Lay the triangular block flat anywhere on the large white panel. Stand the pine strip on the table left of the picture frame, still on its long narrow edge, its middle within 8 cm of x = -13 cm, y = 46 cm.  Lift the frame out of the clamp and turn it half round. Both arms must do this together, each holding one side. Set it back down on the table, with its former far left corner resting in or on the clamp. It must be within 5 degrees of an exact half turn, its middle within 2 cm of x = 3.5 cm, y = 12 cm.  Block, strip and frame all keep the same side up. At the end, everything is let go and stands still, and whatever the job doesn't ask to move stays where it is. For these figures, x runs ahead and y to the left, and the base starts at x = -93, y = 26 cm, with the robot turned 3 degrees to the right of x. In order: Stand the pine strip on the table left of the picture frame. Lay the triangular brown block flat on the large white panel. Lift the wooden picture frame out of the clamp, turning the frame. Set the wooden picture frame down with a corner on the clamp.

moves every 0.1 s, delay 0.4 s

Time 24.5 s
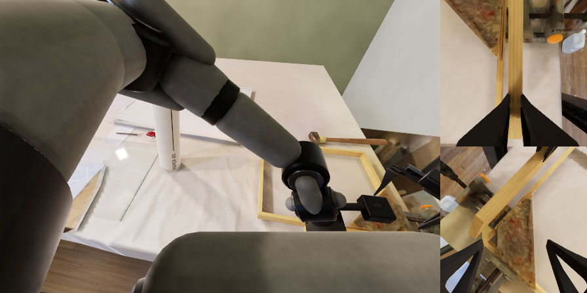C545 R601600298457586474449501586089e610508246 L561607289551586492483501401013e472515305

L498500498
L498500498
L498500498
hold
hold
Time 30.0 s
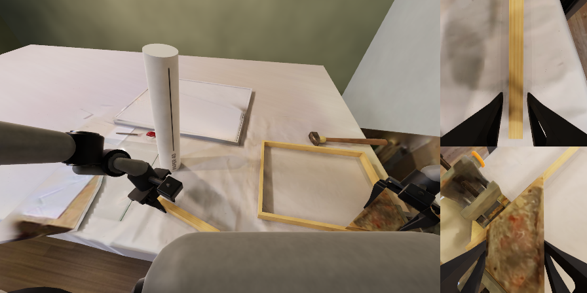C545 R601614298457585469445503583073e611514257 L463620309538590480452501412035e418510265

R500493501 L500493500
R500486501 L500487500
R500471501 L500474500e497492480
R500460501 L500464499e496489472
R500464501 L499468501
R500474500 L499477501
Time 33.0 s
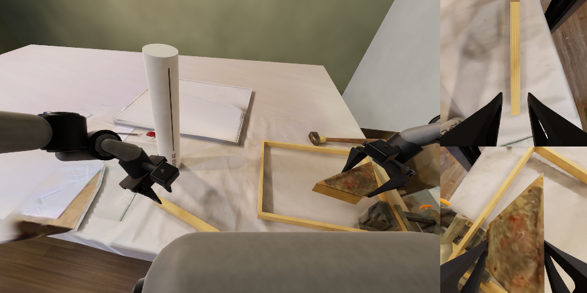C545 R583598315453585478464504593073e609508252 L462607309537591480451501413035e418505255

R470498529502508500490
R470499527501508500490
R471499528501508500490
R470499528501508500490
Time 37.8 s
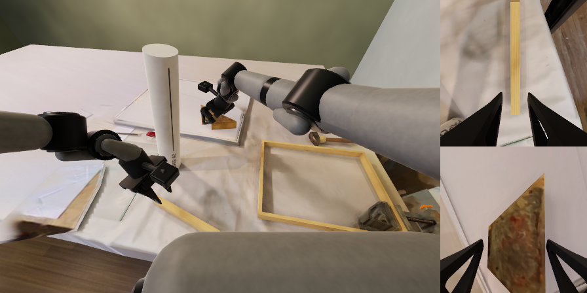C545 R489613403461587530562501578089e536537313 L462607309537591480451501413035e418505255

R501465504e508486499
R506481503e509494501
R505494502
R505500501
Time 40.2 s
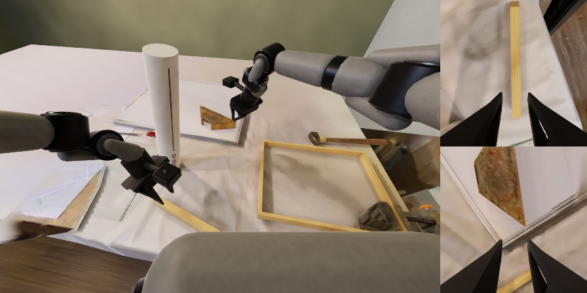C545 R516601387474593526574502568035e568531309 L465606309537590479450501414035e418505256

R536501482496506497500 L537501504505512504500
R535502481496505496500 L538500504505513504500
R535502481496505496500 L537500505505514503500
R534500482496506496500 L536500508505514503500
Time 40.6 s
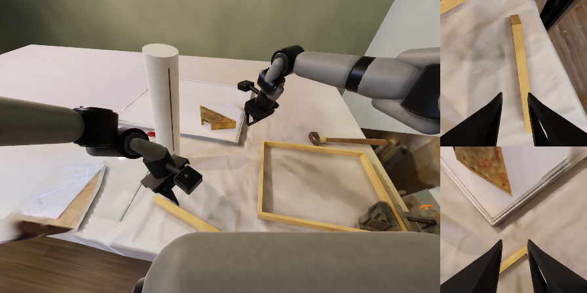C545 R529601381480595523579502561035e578530306 L476606308531593477439501421035e420505262

R534499483497506496500 L535501508504513503500
R535499483498506497500e515482483 L532502508504514503500e514509529
R535500481499507498500e515480481 L529503510504514503500e514511528
R533497485501508499500 L527504509503513502500
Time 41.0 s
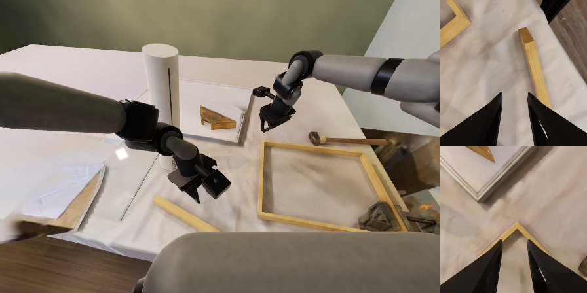C545 R543603372486597518584502554035e586527300 L491606310521595479425501433035e426505273

R532496487503509500500 L527505511503513501500
R533498486504510500500 L524504516504513501500
R534501483504510499500e513481475 L523504516503513501500
R535501482504510500500e510480474 L523504516503514501500
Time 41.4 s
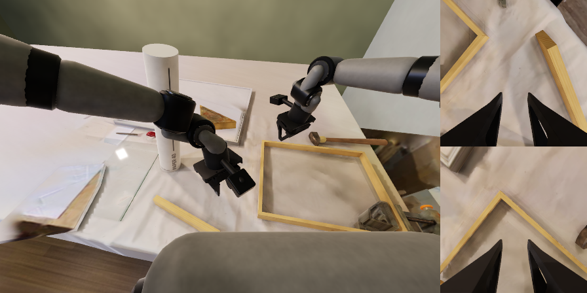C545 R557604364492599515588500547035e592522294 L503605313515597481415502448035e432507283

R532495486505510500500 L522504519504514501500
R530494489506510501500 L521504519503514500500
R532498485505510500500 L520504521503513500500
R534502481503510500500e508487475 L518504522504513500500
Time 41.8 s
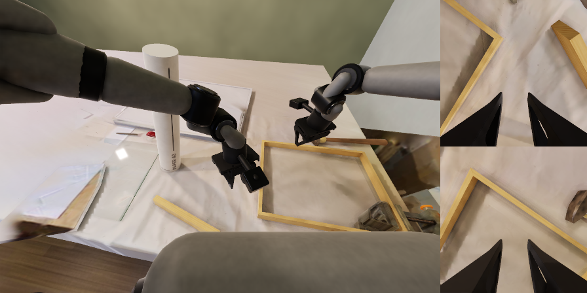C545 R571606356496598519594497535035e599517285 L512606320510598484407504463035e439510292

R534501482503511500500e505487476 L518504521504513501500
R532497486505510501500 L519504521503514501500
R532495489506510501500 L520505522503514500500
R531498485505510501500 L520505522503513500500
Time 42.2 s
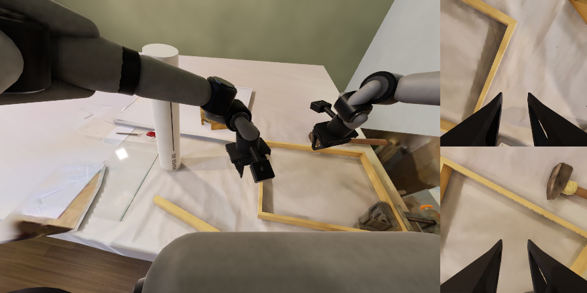C545 R582605350498597525597496522035e603512275 L519606329508599488402505480035e446514298

R532502481503510501500 L519505520503512500500
R533501482504510500500 L519504520503512500500
R532500484504510500500 L518504518503512501500
R527501485504509501500e500493482 L514504513502509501500
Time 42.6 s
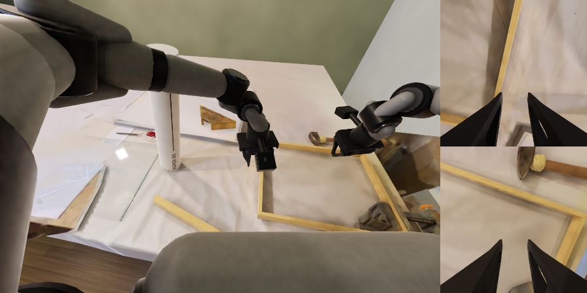C545 R594605345501595530599496510035e605509267 L525606337506599491400505496035e452518303

R523500488504507501500e498494486 L510504506501506500500e509512505
R520497493503506500500 L506503504501504500500e504510504
R514494499504505500500 L503504504
R513496498503504500500 L503504503501502500500
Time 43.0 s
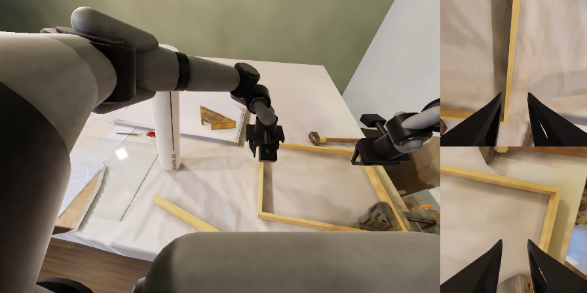C545 R606606338505594533600496496035e608508259 L531607346504600495401505512035e460522307

R511498497502503500500 L504502503
R509498498502503500500 L504502501
R508499498502503501500 L503502500
R509499497502503500500 L502502500
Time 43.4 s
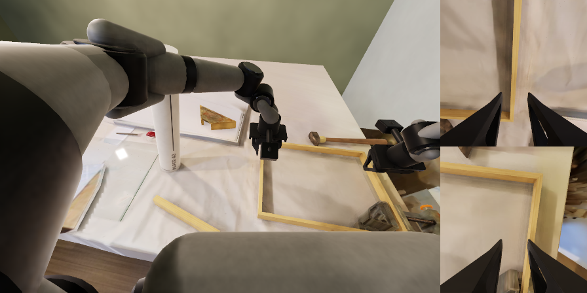C545 R613607334507593535599496490035e608507255 L533607347504600496401505516035e462525309

R509500497502503500500 L502502500
R509500497502503500500 L502502500
R507500498e496496499 L501502500
R504500499e496496501
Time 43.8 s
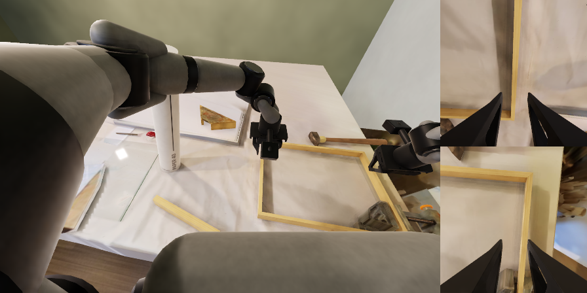C545 R615606333508593536599496487035e608507253 L533607348504600496402504517035e463525309

R502496503
R496494509
R497497506
R498499503
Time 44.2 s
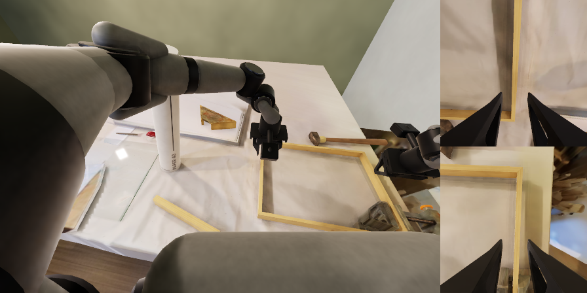C545 R619608329510593535598496482035e608506251 L534608348504600496402504517035e463526309

R498499502
hold
hold
hold
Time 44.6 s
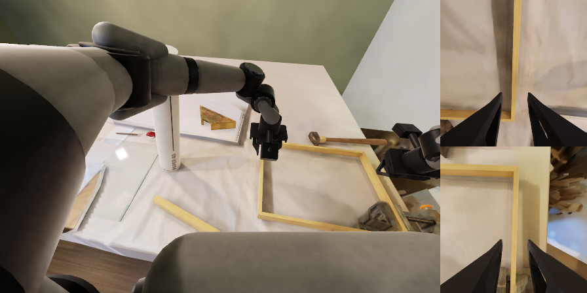C545 R619607330510593536598496482035e607506251 L534608348504600496402504518035e463526309

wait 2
R501507502 L501506501500501500500
R502513504500501500500 L503513502500502500500
R503522503499502500500 L504521502499503500500
R504526501499503500500 L505524502499503500500
R503524500 L504521501
R502520499 L503517499
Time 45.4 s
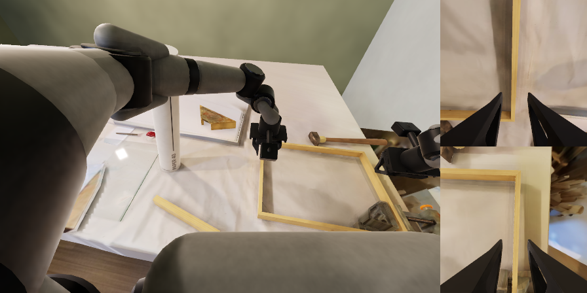C545 R619608332510592538598497482035e607507253 L534610349503600497402504519035e464528309

R502514499 L502512498
R502510499 L500509499
R502506499 L501504499
R502503498
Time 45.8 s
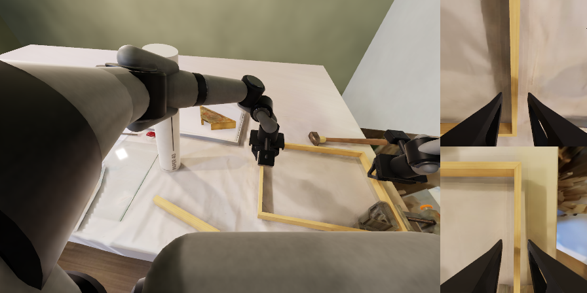C545 R619616333510592538598497480035e608509258 L535618350503600496402504521035e467533311

R503501498499500499465 L501500500500500500465
R502501499499500499465 L500500500500500500465
R502501499499500500479 L500500500500500500478
R500501499499500500492 L501500499500500499492
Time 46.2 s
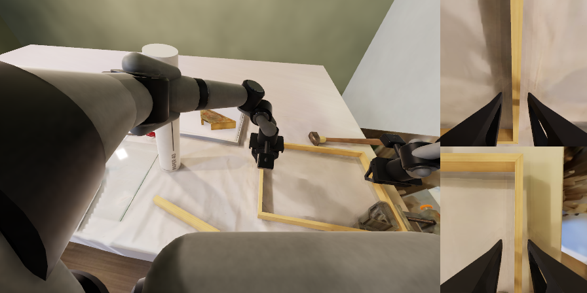C545 R619619333510592537598497480035e608511260 L535620350503600496402504521035e468534311

R499501499500500500492 L501500498500500499492
R500501500500500500493 L500500499500500500492
R501495499 L501494498
R500489499 L501488499
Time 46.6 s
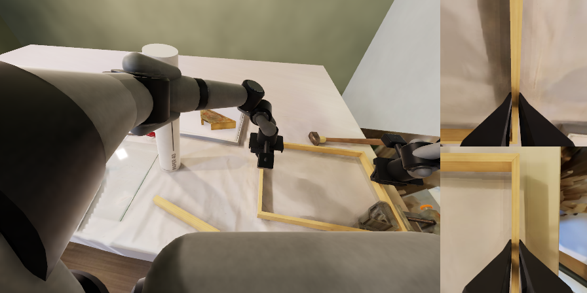C545 R620618333511592537598496480009e608511260 L535620350503600496402504521009e468534311

R501477500 L500476499
R499467501 L500467500
R499470502 L500469501
R499477502 L500477501
R500489500 L499489499
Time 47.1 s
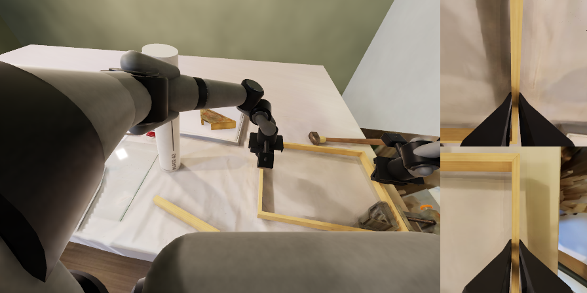C545 R620616332511593536598496480009e607509258 L534617350503600496402504520009e467532310

R500494500e496495499 L500494499
R500497500e497496501 L499497499
R498496504 L499497500
R499498502 L499497501
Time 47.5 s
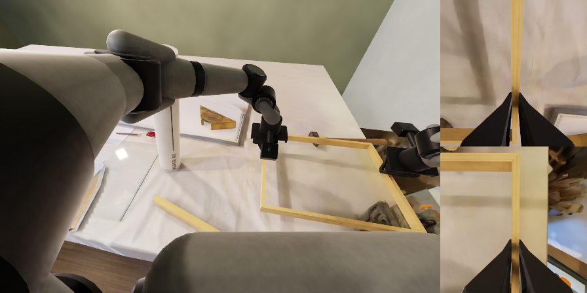C545 R621608332511592537598496480009e607506254 L535609350503600496402504521009e466528310

R499499502 L500498500
hold
hold
hold
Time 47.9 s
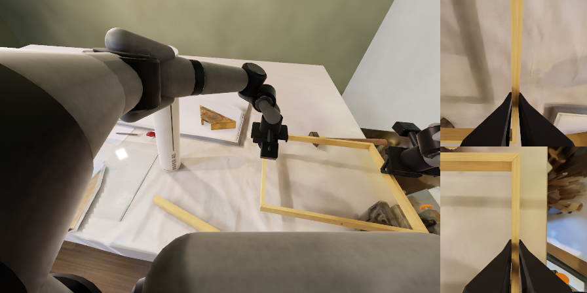C545 R620607332511593536598496479009e606505254 L535609350503600496402504521009e466527310

hold
R498499506500496500492 L496500495500496500492
R495499511500493500492 L492499490500493500492
R489500521500487500492 L488498478499487499492
R485499529501482501492 L482498472499481499492
R480499533501479501492 L482498467500480500492
R477499532500479501492 L483497469500479500492
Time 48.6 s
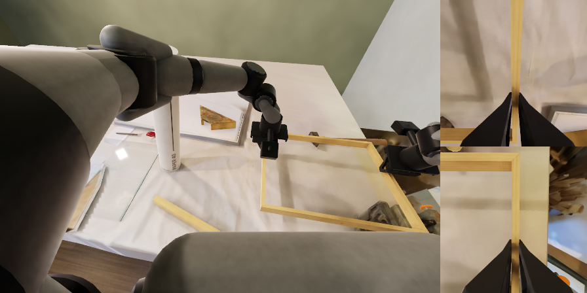C545 R619607334509592537599497484009e606506256 L533608348502600497401503517009e462525308

R484499520500487500492 L490498482500487499492
R482499519500487501492 L492499482500487499492
R480499523500484501492 L492499474500483499492
R483500518500488501492 L495499479500488499492
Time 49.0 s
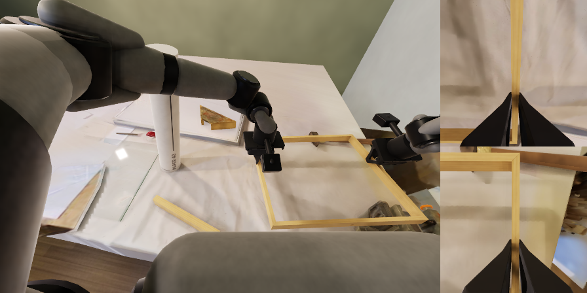C545 R614607343499592538600498507009e604506262 L527607338502600498400502494009e453519304

R479500519501487501492 L496498482501488499492
R476500522501483500492 L496499476501483500492
R479499518501487501492 L498499479500487499492
R476499517501488501492 L498499483501488499492e494500497
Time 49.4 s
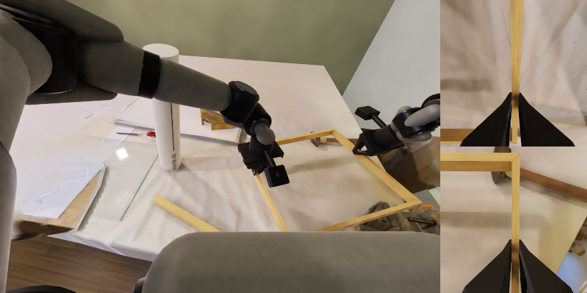C545 R608607351491593537596499527009e602506268 L523607328502600498403501474009e448514300

R473499519501484501492 L500500477501484499492
R477499516500487501492 L502500480500487499492
R475500514500487501492 L503500482500487499492
R470500515501484501492e496507512 L503500477501484500492
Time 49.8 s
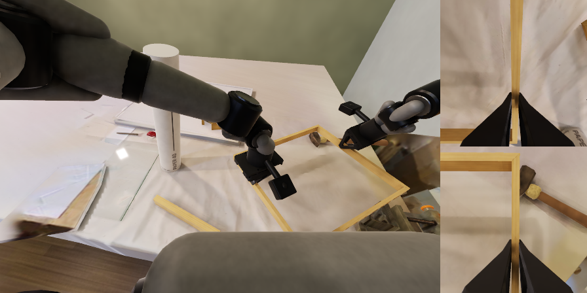C545 R599607358483592535589499545009e599507275 L521606319501600499411501455009e445511297

R473500513501487501492e498507510 L504500481501487499492
R475501510500488501492 L506501482500488499492
R472502509499485501492 L508501477500485499492
R472501510500487502492 L508501482500487499492
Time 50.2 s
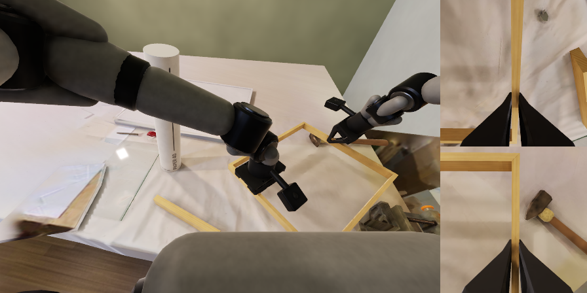C545 R589606365476592531577499563009e597508279 L521605310501600500423501437009e445512297

R472500509500487501492 L510501485501487499492
R470500508500484501492 L512501482501484499492
R471499507500487501492 L510501484500488499492e517524515
R472501504500487501492 L512502485500488499492e519533514
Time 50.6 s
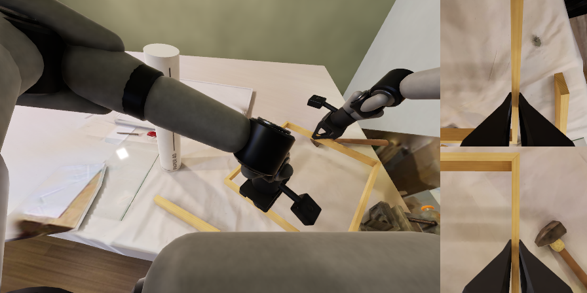C545 R580606369470592526566500575009e594510283 L522605303501600500434500425009e447515300

R468501504500485501492 L514501483500485500492
R471500504500487501492 L514502487501488500492
R475508503500489501492e496511510 L514510490500489500492
R474516501500487501492e497516512 L515517489500487500492
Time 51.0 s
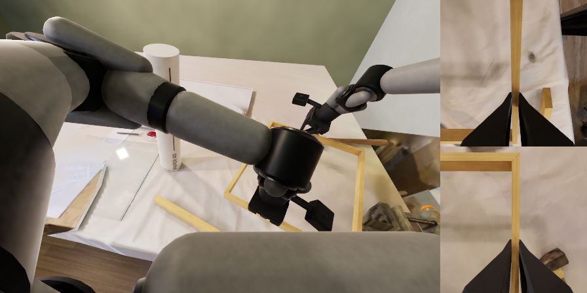C545 R568606372464591520549500587009e590511288 L525604295501600500451500413009e454526306

R480527500500491501492 L512527492500491499492
R488532499499497502492 L503529499502497501492e518484499
R498527502 L501528503e512493499
R498522502 L501523503
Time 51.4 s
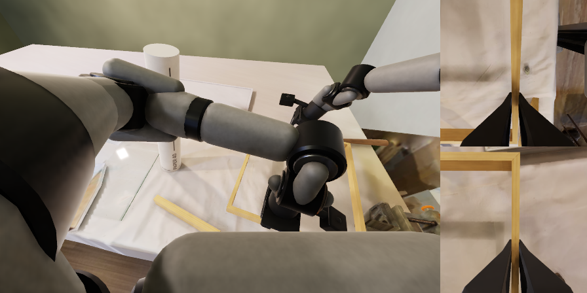C545 R559607373462591514534499594009e588513291 L529606291500600500466500406009e461535309

R498513503 L501516504
R498509502 L502512504e510491499
R499506501 L502507502e508489498
R497501501 L501502503
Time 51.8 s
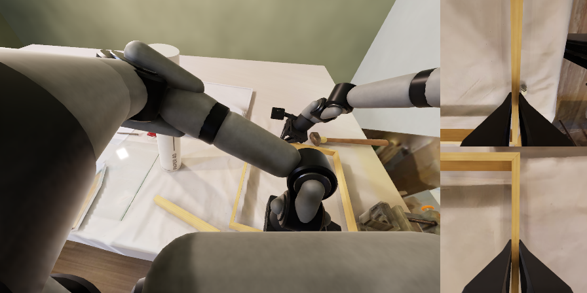C545 R555619372461591510528501596009e587520296 L531617288500600499472499404009e468529309

R497499501501500501522 L501501503501500500522
R497499501501500501522 L501501502501500500522
R498500501500501501519 L501501502501500500518
L501501503
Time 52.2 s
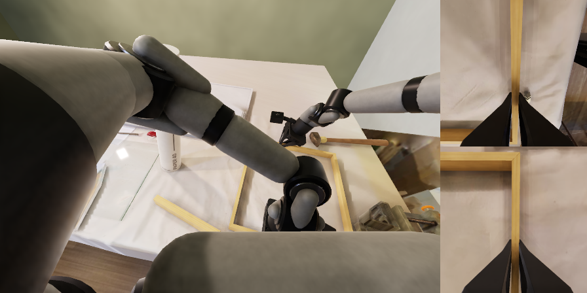C545 R556622372461591511528501596009e587523297 L531621289500600500471500404009e470528309

L500501503
R502501500 L500501503
R503500501
R502492500 L500492501
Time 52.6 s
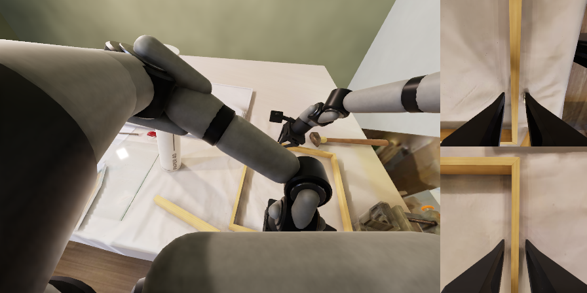C545 R555622373460591511528501596029e587523297 L531621289500600500471500404028e470528309

R501485500 L500483501
R503476497500503500500 L498476506500505500500e495471493
R511471493500508499500 L493474511500509501500e490465491
R518480489500515499500 L493483525501514501500
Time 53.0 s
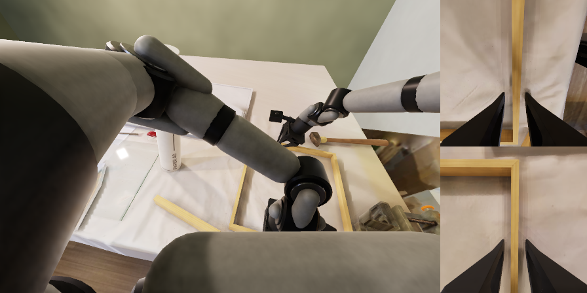C545 R554621373460591511528501596029e587522296 L532620289501600501471501404028e470526308

R523493486500519499500 L493493529501518501500
R524502481499520499500e519495480 L490499530501519501500
R524502480499520499500e519497480 L491497529501520501500
R524501482499521500500 L491497530501520501500
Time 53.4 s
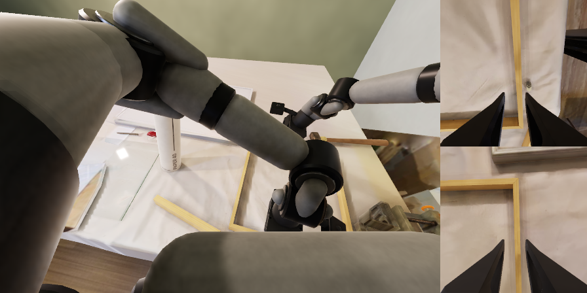C545 R555611372460590517537499593029e589517292 L532611293502600500459500409028e468517306

R523500483500521500500 L491498533502519501500
R522500482500520500500 L490498533501518501500
R522500481499520500500 L491498532501519501500
R523502480498520499500 L490498532501519501500
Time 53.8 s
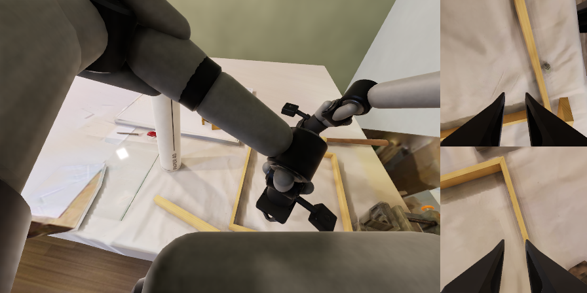C545 R563612365466590526562500578029e596514285 L531611303502600499434500425028e465507301

R523501481499520499500 L490498531501519501500
R521501481499520500500 L491499531501519501500e491505501
R522501480499520500500 L490499531501519501500e492508503
R522501480499520500500 L491501529500519501500
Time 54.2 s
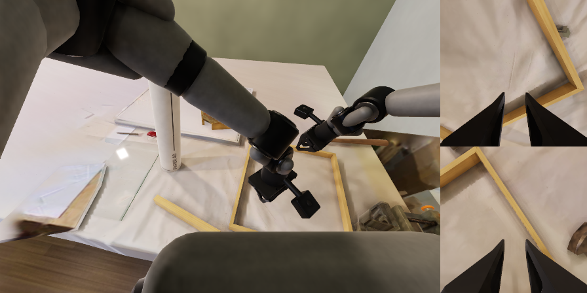C545 R571611359475590535582500558029e600512279 L529611315502600499415501447028e463503298

R521501480499520500500 L492500529500519501500
R520501482500520500500 L493500528500519501500
R520501482500520500500 L493501527500520501500
R520502481500519500500 L494502525500520501500
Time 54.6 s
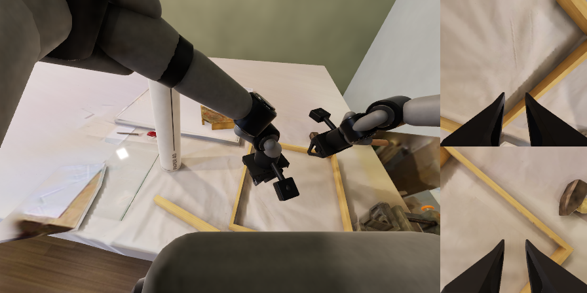C545 R579611352486591539594500533029e603511273 L526611327501600500404501473028e461504298

R518502483500517500500 L495502522499517500500
R513501487500512500500 L497502516499512500500
R511494498501509499500 L499502512500510500500
R505489506504508499500 L501501510500510500500
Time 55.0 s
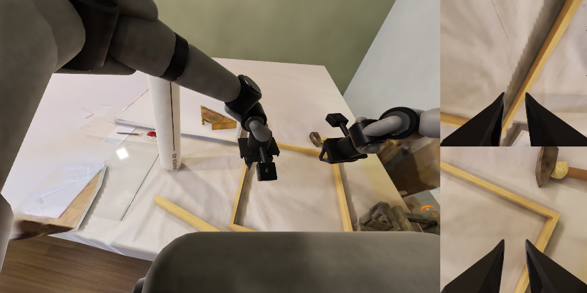C545 R586611345497591542600500506029e605510268 L523610339500600501400500500028e462508301

R507493501502507499500 L500501510500508499500
R507498497500506499500 L499501509500507499500e500509505
R507498499501506499500 L499502506499506500500
R504496502502503499500 L499502504499504500500
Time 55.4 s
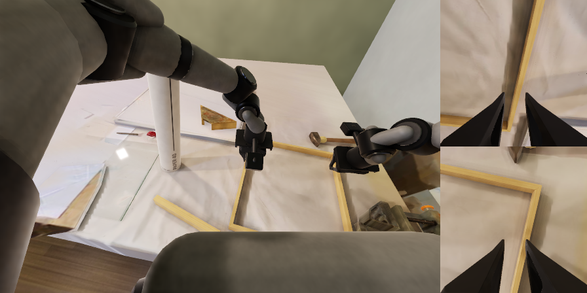C545 R591611340504591541599501489029e602506266 L522610345500600500401500516028e464512303

R505497500501503499500 L498502505500504500500
R506498498501504500500 L500501505500505500500
R506499497501505499500 L500501506500505500500
R504498500501503499500 L500501503500503499500
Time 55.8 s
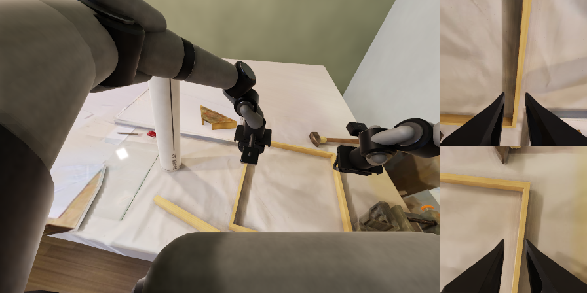C545 R593612338507591540598500482029e599503267 L522610348500600500403500524028e465514305

R501498502
R501498503
R501498502
R501498502
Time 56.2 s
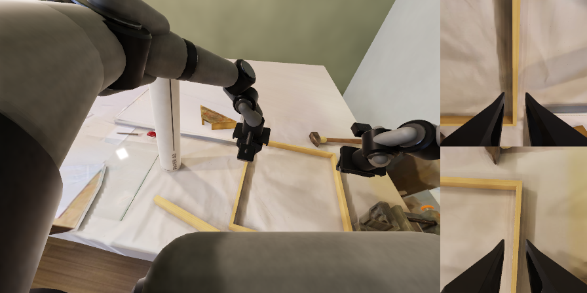C545 R595612336510591539597500476029e598502267 L521610350500600500404500529028e466516306

R501499502
hold
hold
hold
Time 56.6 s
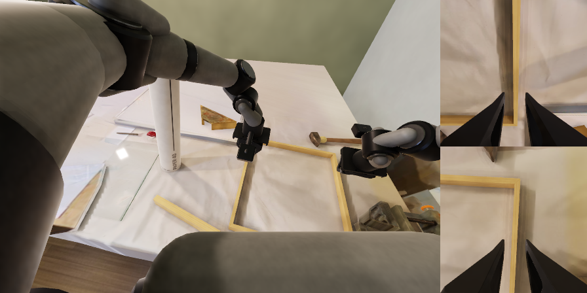C545 R595612336510591540597499476029e598501267 L522610350501600500404501529028e466516306

hold
R499506501 L500506498
R499512502 L498512497
R499519502 L498519495
R499524501e507517511 L497522494
R499522501e507517509 L498521496
